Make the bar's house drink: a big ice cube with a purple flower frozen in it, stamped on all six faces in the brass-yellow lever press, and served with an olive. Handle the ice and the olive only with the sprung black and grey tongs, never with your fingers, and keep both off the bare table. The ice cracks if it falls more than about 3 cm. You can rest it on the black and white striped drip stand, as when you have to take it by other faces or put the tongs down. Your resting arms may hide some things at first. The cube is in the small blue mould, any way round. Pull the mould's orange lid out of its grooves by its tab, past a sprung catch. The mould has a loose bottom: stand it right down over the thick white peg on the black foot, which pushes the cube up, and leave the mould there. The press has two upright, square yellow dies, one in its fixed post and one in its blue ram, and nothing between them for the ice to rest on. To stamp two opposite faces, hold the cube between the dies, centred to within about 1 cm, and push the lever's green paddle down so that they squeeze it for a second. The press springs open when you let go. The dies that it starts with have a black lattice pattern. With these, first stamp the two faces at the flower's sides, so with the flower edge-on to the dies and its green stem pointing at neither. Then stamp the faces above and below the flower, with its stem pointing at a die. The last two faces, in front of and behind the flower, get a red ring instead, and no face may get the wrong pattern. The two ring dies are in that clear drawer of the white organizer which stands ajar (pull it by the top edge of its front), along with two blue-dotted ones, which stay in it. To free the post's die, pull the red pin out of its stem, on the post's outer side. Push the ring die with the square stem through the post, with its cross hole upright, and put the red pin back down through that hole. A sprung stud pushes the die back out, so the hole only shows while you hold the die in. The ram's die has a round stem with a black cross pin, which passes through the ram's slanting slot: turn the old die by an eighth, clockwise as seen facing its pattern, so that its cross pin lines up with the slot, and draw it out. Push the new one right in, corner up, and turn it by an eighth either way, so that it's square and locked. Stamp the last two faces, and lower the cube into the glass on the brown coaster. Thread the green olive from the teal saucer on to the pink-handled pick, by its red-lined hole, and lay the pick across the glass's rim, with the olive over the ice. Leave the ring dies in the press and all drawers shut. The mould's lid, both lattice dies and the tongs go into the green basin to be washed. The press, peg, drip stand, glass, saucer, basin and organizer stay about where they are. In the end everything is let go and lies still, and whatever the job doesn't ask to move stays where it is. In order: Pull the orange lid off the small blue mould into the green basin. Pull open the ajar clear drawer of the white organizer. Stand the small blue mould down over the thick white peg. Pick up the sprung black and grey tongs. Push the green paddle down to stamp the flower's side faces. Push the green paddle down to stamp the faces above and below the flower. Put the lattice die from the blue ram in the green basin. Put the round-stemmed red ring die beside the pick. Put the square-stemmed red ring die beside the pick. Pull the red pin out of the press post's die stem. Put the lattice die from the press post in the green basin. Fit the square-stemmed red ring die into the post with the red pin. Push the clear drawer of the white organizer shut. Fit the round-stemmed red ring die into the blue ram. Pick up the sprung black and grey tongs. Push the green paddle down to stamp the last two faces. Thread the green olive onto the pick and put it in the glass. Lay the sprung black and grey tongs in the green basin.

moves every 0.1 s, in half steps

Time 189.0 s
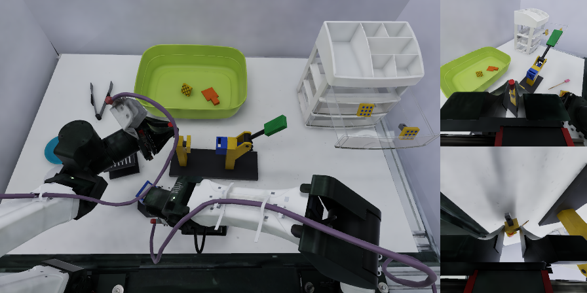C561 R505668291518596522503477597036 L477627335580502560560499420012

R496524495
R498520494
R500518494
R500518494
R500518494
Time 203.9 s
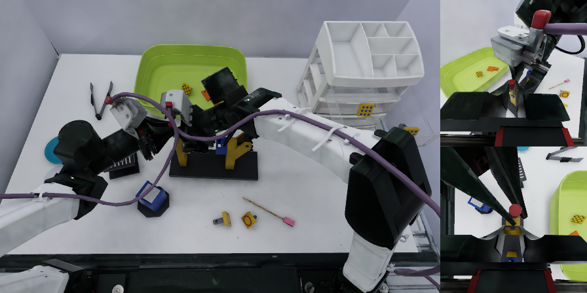C561 R479643332421561504503498600034 L477627335580502560560499420012

R549500498499504492490
R555500497498504490490
R561500497497506488490
R567500495497506488490
R568500496499506487490
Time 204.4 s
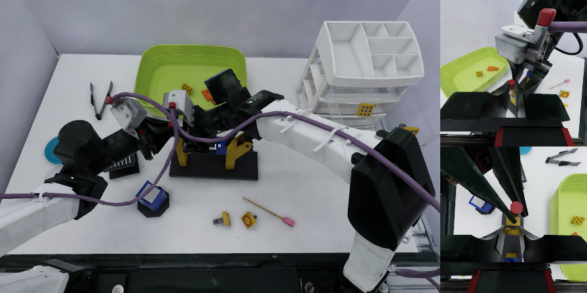C561 R480643332419559503502498600034 L477627335580502560560499420012

R566500497498506486490
R564500498496508484490
R560500499496508484490
R560500499496510484490
R554502500498508486490
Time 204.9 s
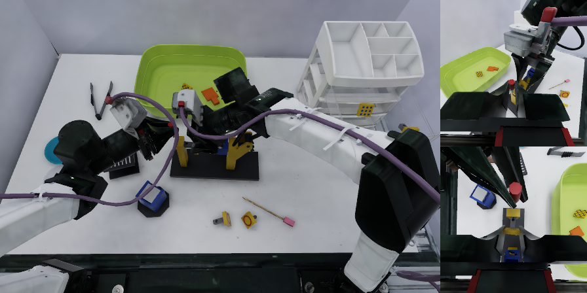C561 R486644332422562503505501600034 L477627335580502560560499420012

R528500500503504490490
R502494499505498496490
R489490500507496501490
R486486503506498504490
R484484504507498506490
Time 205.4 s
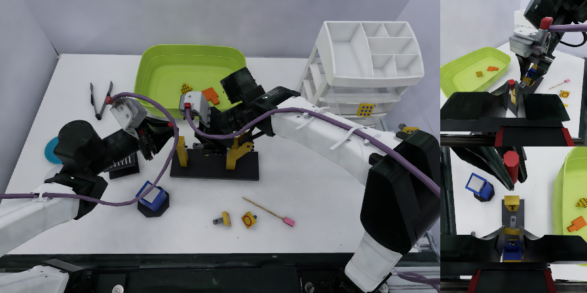C561 R491645332426567504507501600034 L477627335580502560560499420012

R484484504505498507490
R484484504505498507490
R487486505504498505490
R490486506504500505490
R491488506
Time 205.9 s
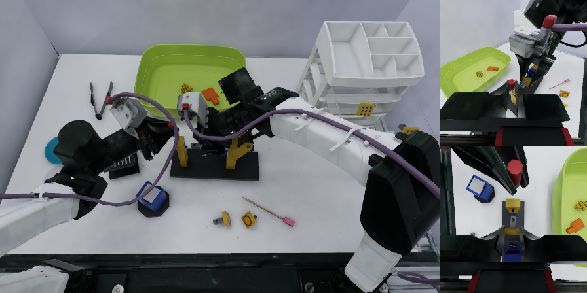C561 R490645331425566505506500600034 L477627335580502560560499420012

R494488507
R497492503
R499494503
R498496501
hold
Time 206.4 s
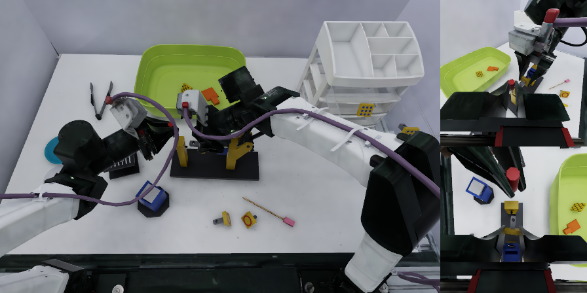C561 R489643332424565506506498600034 L477627335580502560560499420012

hold
hold
hold
R504482498
R506462498
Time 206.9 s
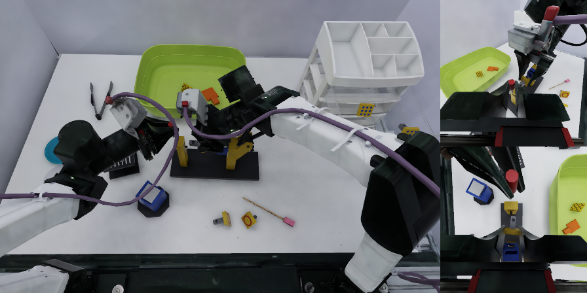C561 R489642333424564506506498600034 L477627335580502560560499420012

R511434500
R518420497497502499490
R525410509494510496490
R529410518490516496490
R534418542487530494490
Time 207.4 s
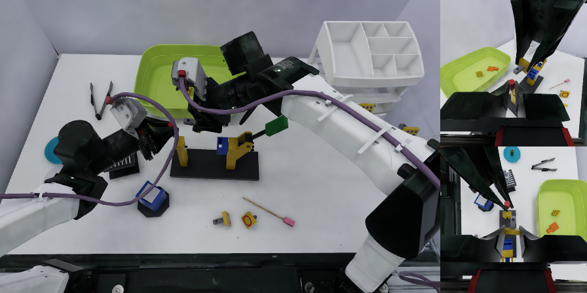C561 R487620336420559512509492599034 L477627335580502560560499420012

R542436561484540492490
R544486577480550489490
R543532590475554486490
R537570569474544485490
R534586575477544486490
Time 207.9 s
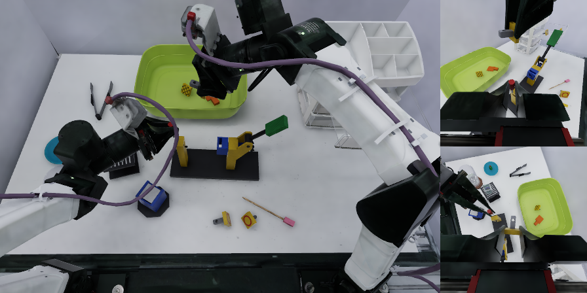C561 R492607349424558529532495595034 L477627335580502560560499420012

R534582583482548488490
R527568573487540490490
R527576588491544493490
R526578597493546494490
R523570590496542495490
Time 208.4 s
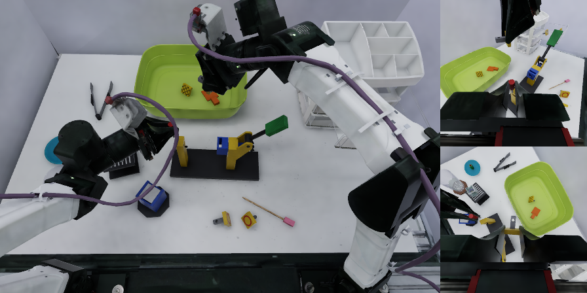C561 R495613359432561541551499586034 L477627335580502560560499420012

R526582595496544495490
R529588598496546495490
R528584590496542495490
R530592596496544495490
R533598597496546495490
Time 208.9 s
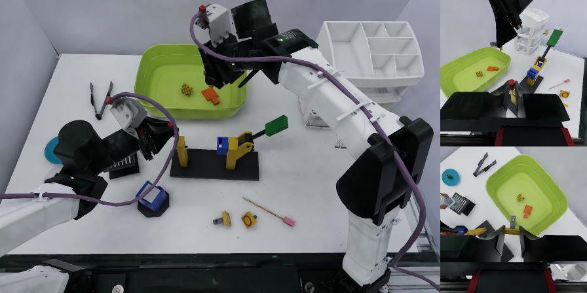C561 R497622371442561553568500574034 L477627335580502560560499420012

R530592591497544497490
R532590595498546496490
R533586597499548498490
R531576593501546497490
R533586586500542496490
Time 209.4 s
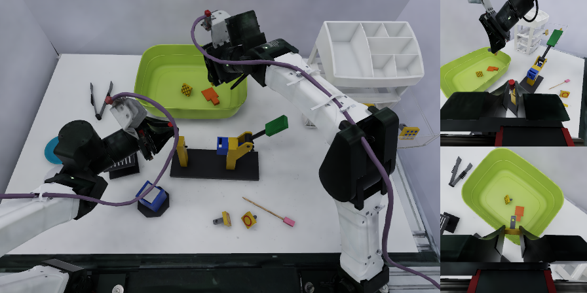C561 R499633383454562564582502557034 L477627335580502560560499420012

R533598575497536493490
R528606560494528491490
R523612547492520490490
R521614535491516489490
R519608531492512490490
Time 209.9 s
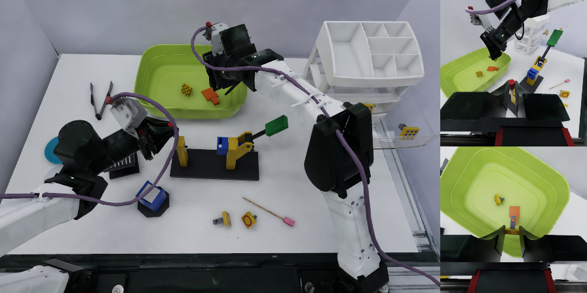C561 R500647389462566565587502549034 L477627335580502560560499420012

R520584529494512491490
R519578527496510491490
R519572527496510491490
R519570527496508491490
R520574522496508491490
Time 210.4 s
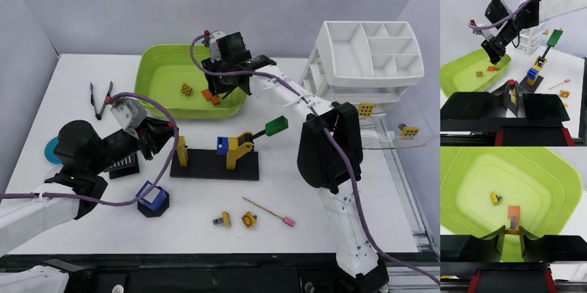C561 R499654391463568564587502548034 L477627335580502560560499420012

R523574519494508491490
R524570516494508491490
R524568516496508491490
R524568516496508491490
R522568517496508491490
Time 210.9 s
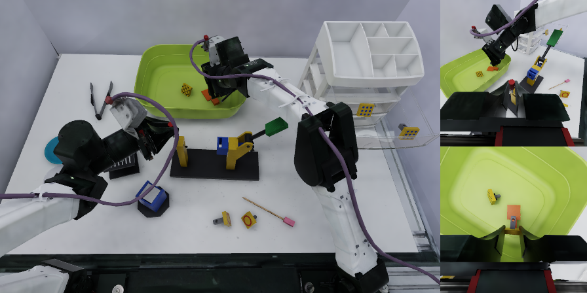C561 R499658392464569563588502548034 L477627335580502560560499420012

R524566516496508491490
R524560516496508491490
R524554516496508491490
R524546516497508493490
R525544514497508493490
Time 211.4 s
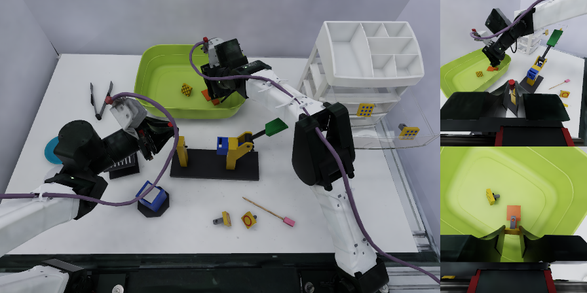C561 R499660392464569562588502548034 L477627335580502560560499420012

R526548511496508491490
R526550511496508491490
R525546509496508491490
R518534508497506493490
R509512505
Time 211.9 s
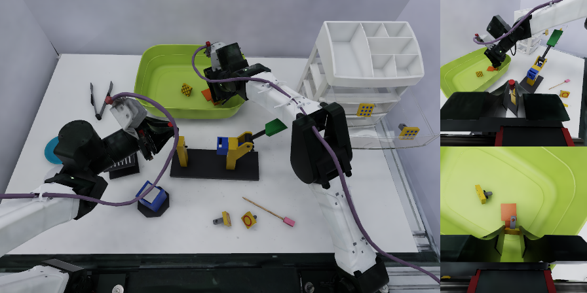C561 R502665394468571563589500545034 L477627335580502560560499420012

R504510500
R503510497
R503508497
R502508495
R502508495
R502508495
R502508495
R502508495
R502508495
R502508495
R502508495
R502508495
R502508495
R502508495
R503508497
R502508495
R502508495497500499526
R503508497497500499526
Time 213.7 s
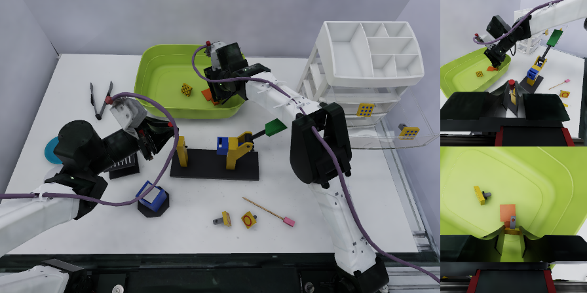C561 R502666394469571563590499545045 L477627335580502560560499420012

R503506497497500499525
R496494500
R491480504504498505500
R491476506504498505500
R491476506504498505500
R491476506504498505500
R491476506504498505500
R493456503507498506500
R494434502509498507500
R497400499515498509500
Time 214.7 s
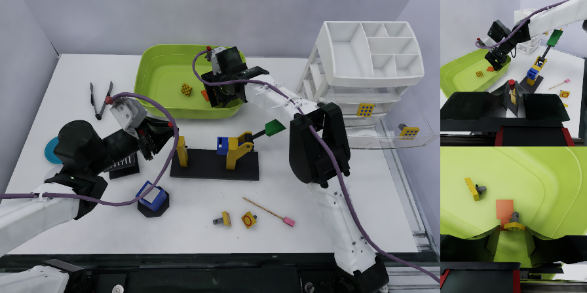C561 R503669393471573562590499544059 L477627335580502560560499420012

R498366494520498511500
R497342486522496511500
R491334482522496513500
R480358456515484505500
R476394425506476498500
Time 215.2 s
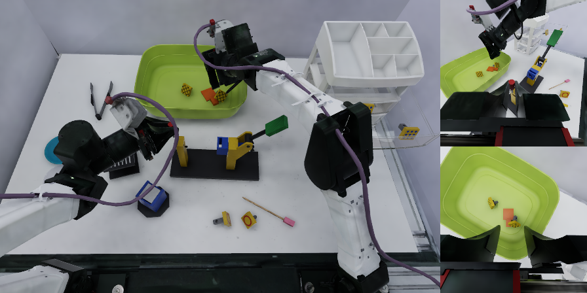C561 R503643392466563569589499545059 L477627335580502560560499420012

R471434402495466489500
R465458387490462485500
R465466393490462485500
R472470395490462485500
R481470393492462486500
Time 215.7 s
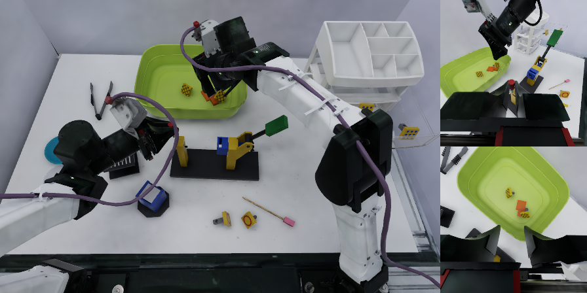C561 R497635376457568559578495563059 L477627335580502560560499420012

R485470394492464486500
R485468389493462488500
R485464389494460490500
R488472390494462490500
R492476389493460488500
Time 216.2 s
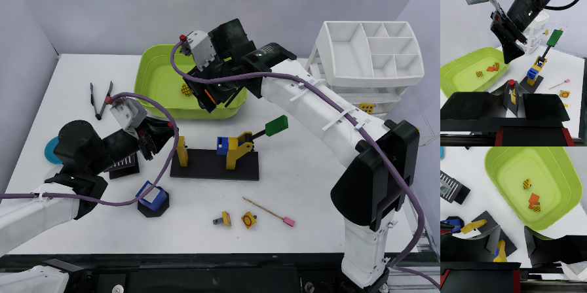C561 R494630359451573547563492577059 L477627335580502560560499420012

R495480386493460488500
R496484389491460489500
R503488384492460490500
R505490384492460490500
R507496385492462490500
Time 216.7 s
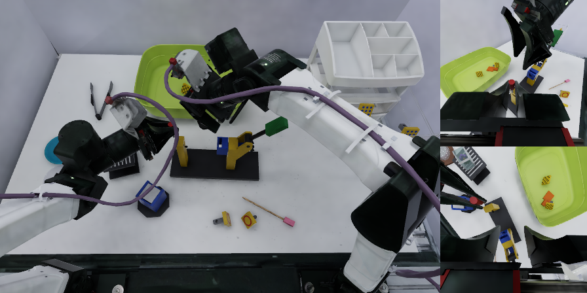C561 R494627341447578534544491589059 L477627335580502560560499420012

R507498385493460492500
R512504385491460493500
R516510386491460493500
R517516387491460493500
R517524387491460495500
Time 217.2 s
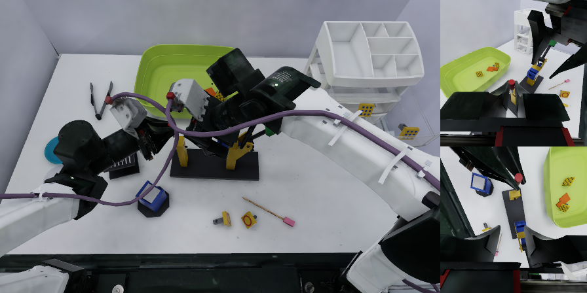C561 R496628323444581520524493597059 L477627335580502560560499420012

R519530387491460495500
R516524416492470497500
R514528423493470499500
R515536425493470499500
R522554409492468497500
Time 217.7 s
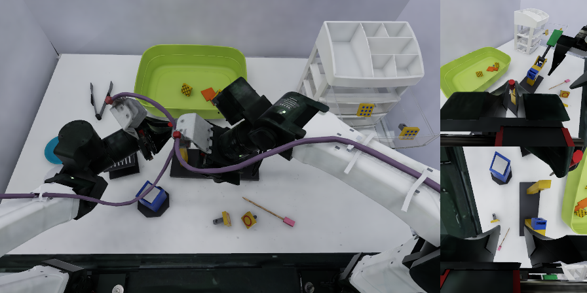C561 R500634309446584507507496600059 L477627335580502560560499420012

R510538429494474502500
R506540439498476505500
R503546449499476507500
R506566441498476505500
R502550452498478505500
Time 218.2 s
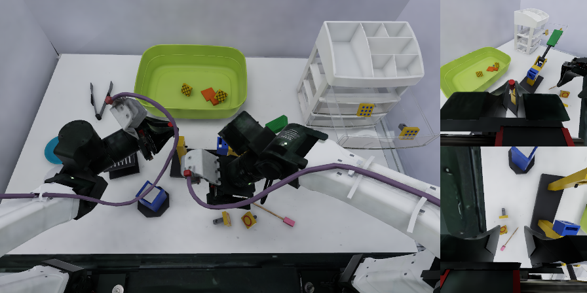C561 R505645297447585497494499600059 L477627335580502560560499420012

R497544460499482507500
R494536468499484509500
R495540467499484507500
R497540465498486505500
R495532472499488507500
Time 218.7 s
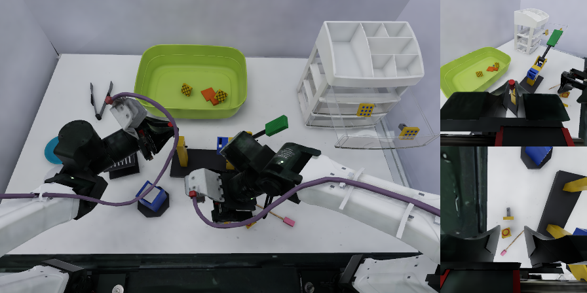C561 R506653293447585494487499599059 L477627335580502560560499420012

R495520476499490507500
R494516481499492507500
R491512484499492507500
R493518483498494505500
R494522481495494504500
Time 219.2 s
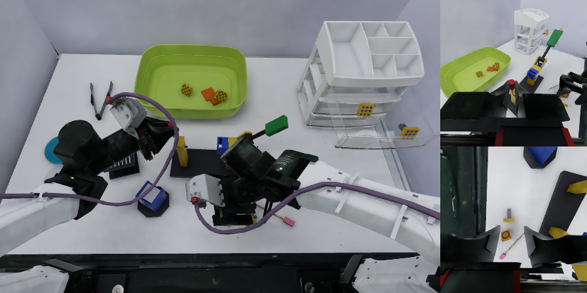C561 R505656292446584494486498599059 L477627335580502560560499420012

R494524481494494502500
R495524483494494502500
R497520482494494502500
R499520481494494500500
R499518481494494500500
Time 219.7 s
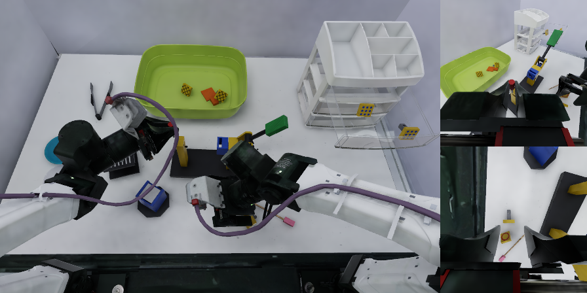C561 R505657292445583494485497599059 L477627335580502560560499420012

R499516481494494500500
R499516481493494499500
R501516480493494499500
R501514482493496499500
R501514487493498499500
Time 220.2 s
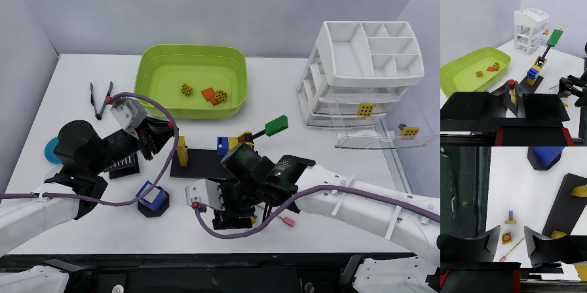C561 R505659291445583492483499599059 L477627335580502560560499420012

R501508493
hold
hold
hold
hold
R498510501503500501505
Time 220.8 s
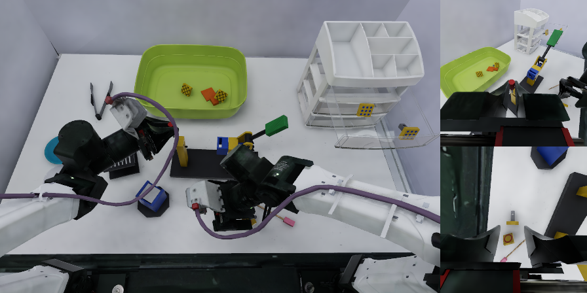C561 R505660290445583490483500598059 L477627335580502560560499420012

R496520500503500501505
R496532500
R494534502
R495524504
R494520507
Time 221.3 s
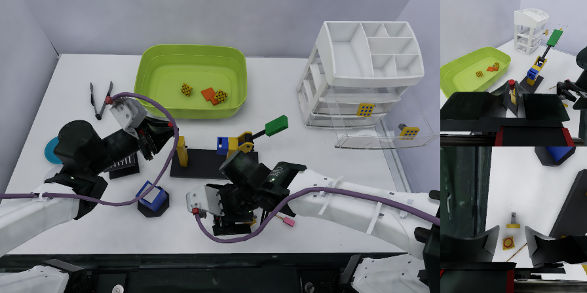C561 R505665289445583489482500598063 L477627335580502560560499420012

R496516506
R497520503
R499518503
R499516503
R497516503
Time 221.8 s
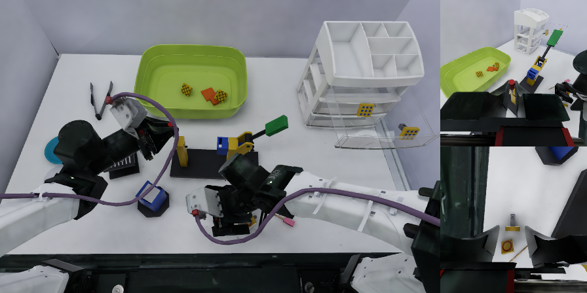C561 R504667289445583490482500598063 L477627335580502560560499420012

R499516503
R501514502
R501508502
R502504504
R501502502
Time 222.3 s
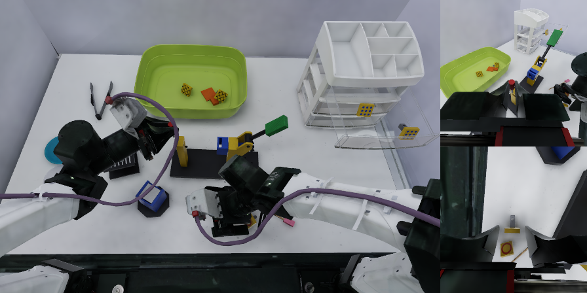C561 R504669289444582490481499598063 L477627335580502560560499420012

R503504501
R503504501
R503504501
hold
hold
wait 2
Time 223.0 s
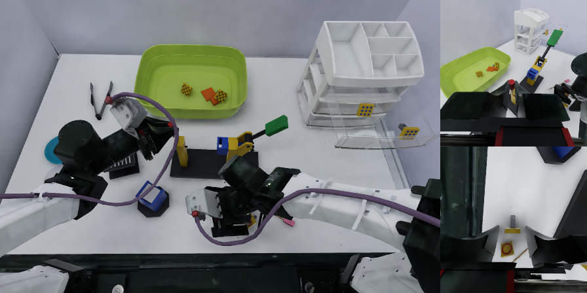C561 R504669289444583490482500598063 L477627335580502560560499420012

hold
R501500502499502498460
R501500502500500500460
R501500502500500500460
R501498502500500500467
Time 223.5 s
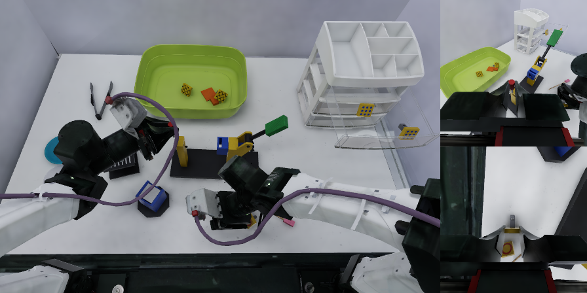C561 R504670290445583491483500598033 L477627335580502560560499420012

R500498500500500500467
R500498500500500500467
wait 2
R503484501
R505468502501500497490
R506446504501502497490
R509426507
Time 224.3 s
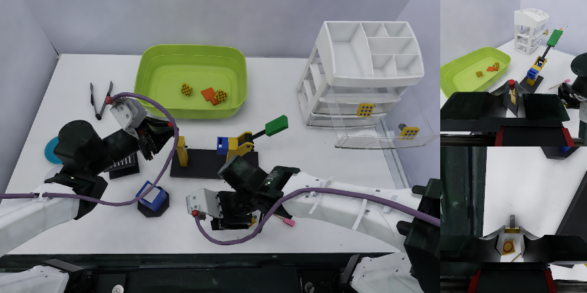C561 R505668289447584490483501599033 L477627335580502560560499420012

R503394514
R499372520504504505490
R492360540503506512490
R490360560500510515490
R486366577497512520490
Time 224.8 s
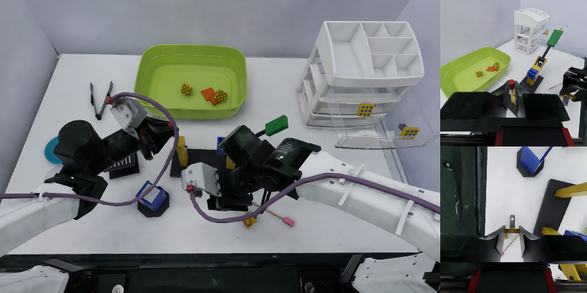C561 R502647297442581496489497599033 L477627335580502560560499420012

R478370580495510526490
R474402573493506526490
R474430569491504525490
R472444565493504525490
R477456544494500522490
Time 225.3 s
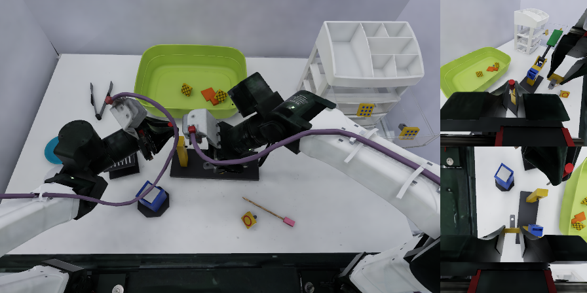C561 R499633314432574501498497600033 L477627335580502560560499420012

R471466551497502525490
R468474560499504529490
R458480584501508534490
R461476574504506531490
R459484569506506530490
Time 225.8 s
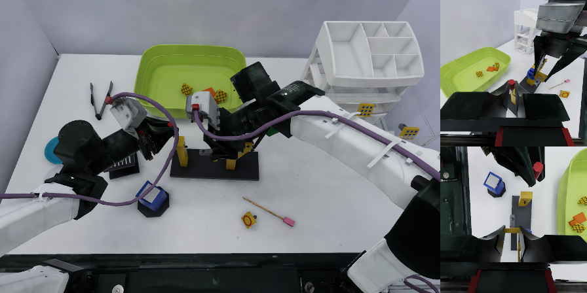C561 R496636323426568500504503600033 L477627335580502560560499420012

R459486564510504530490
R465484562511504528490
R471500540509500522490
R474510517504498516490
R476516503503496514490
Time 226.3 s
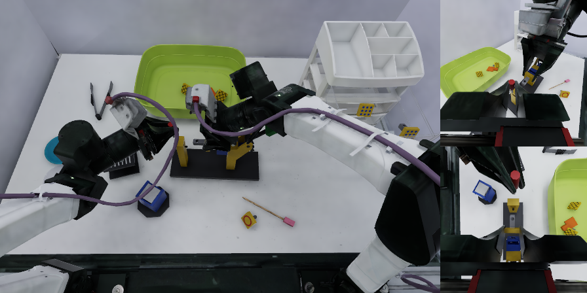C561 R492639331421561506507499600033 L477627335580502560560499420012

R479514502502496510490
R479512502502496510490
R477506503502494510490
R478506498502494510490
R480504497501494508490
